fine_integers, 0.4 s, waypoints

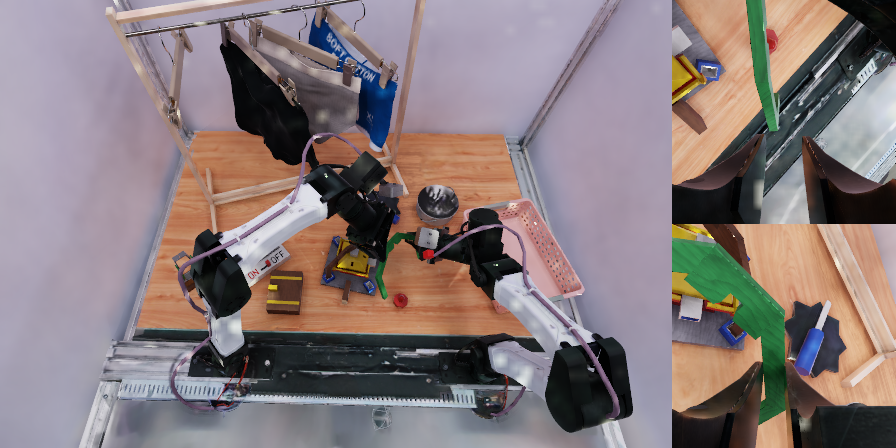R 277 -128 156, 40 86 -32, 82 -18 55, 14. L 208 -43 206, -6 -57 -82, -52 -68 52, 26. Camera -165 40 956, 51 2 -86, 2 -100 -1
27728,-12847,15610,-14962,-17857,-16221,1405,20847,-4348,20583,24336,-7046,1418,2572

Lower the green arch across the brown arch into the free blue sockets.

27725,-12906,15531,-15097,-17819,-16182,0,21059,-5187,17767,24691,-6776,1134,2560
